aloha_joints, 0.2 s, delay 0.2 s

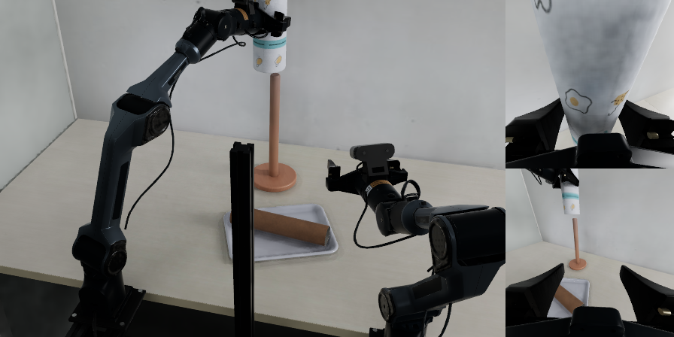R joints 26 56 -14 0 -30 2, 279 -167 255, 91 40 -10, 40 -91 0, 99. L joints -22 115 -132 0 34 -2, 555 76 458, 91 -35 -21, -36 -93 1, 81. Camera -758 -196 906, 81 20 -55, 23 -97 0
[-0.392, 2.011, -2.296, 0.000, 0.589, -0.036, 0.82, 0.460, 0.971, -0.240, -0.004, -0.530, 0.036, 1.00]

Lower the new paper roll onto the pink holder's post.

[-0.409, 2.099, -2.471, 0.006, 0.678, -0.039, 0.75, 0.460, 0.971, -0.240, -0.004, -0.530, 0.036, 1.00]
